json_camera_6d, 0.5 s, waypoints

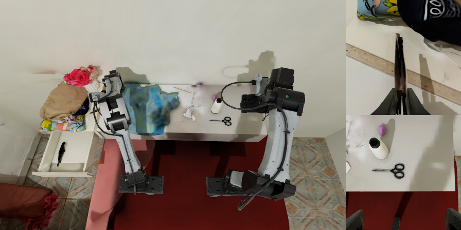R 317 -41 744, 0 0 100, 100 1 0, 78. L -394 -42 1032, -67 53 53, -39 -85 36, 11. Camera 1062, -1 -46 -89
{"right": {"position": [0.317, -0.041, 0.744], "rotation": [0.015, -1.000, -0.004, 1.000, 0.015, -0.004], "gripper": 0.078}, "left": {"position": [-0.394, -0.042, 1.032], "rotation": [-0.637, -0.033, -0.770, -0.388, -0.850, 0.358], "gripper": 0.011}}

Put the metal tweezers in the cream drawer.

{"right": {"position": [0.313, -0.021, 0.832], "rotation": [-0.551, -0.831, 0.077, 0.828, -0.531, 0.181], "gripper": 0.078}, "left": {"position": [-0.413, 0.046, 0.966], "rotation": [-0.818, -0.415, -0.399, 0.181, -0.843, 0.506], "gripper": 0.004}}
